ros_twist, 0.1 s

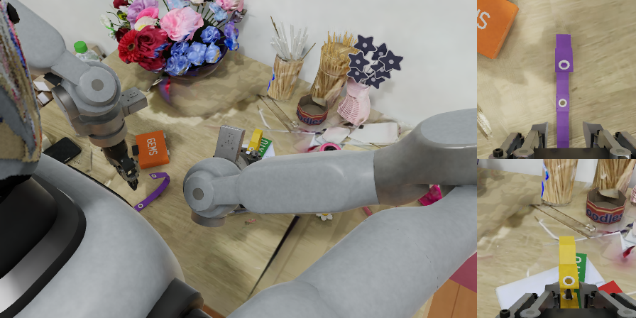R 448 24 165, 75 17 -64, 22 -97 0, 19. L 251 236 117, 0 0 -100, -28 -96 0, 35. Camera -14 -225 848, 50 31 -81, 52 -85 0

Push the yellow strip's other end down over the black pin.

right_twist: {linear: {x: -0.030, y: -0.009, z: -0.013}, angular: {x: 0.00, y: 0.00, z: 0.00}}
right_gripper: {position: 0.008}
left_twist: {linear: {x: 0.000, y: 0.000, z: 0.000}, angular: {x: 0.00, y: 0.00, z: 0.00}}
left_gripper: {position: 0.035}
